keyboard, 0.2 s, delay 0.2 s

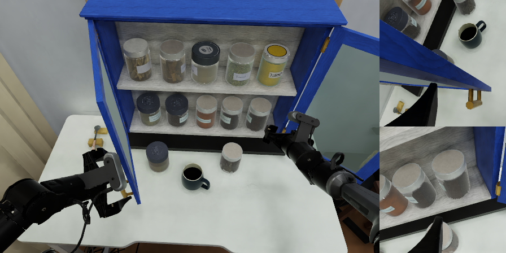R 285 631 470, 2 55 83, 94 28 -20, 90. L -170 578 295, 45 71 55, 34 44 -83, 100. Camera 965, 0 79 62, 100 0 0

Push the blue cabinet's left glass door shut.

R> d22 r13 s13 l1 z5 L> d23 r7 w14 i1 e5 j1
